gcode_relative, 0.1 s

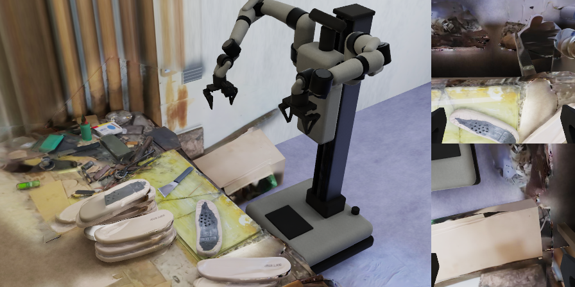R 378 -228 164, 1 14 -99, 99 -14 -1, 89. L 399 293 348, -6 0 -100, -6 100 1, 89. Base. Camera 1375 1370 1250, -43 -71 -56, -86 52 0

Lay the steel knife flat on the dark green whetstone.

T1 G91 G1 X0.0 Y0.0 Z0.0 A0.0 B-0.2 C0.0 S89.3
M100 (base) 4.7 1.7 0.0
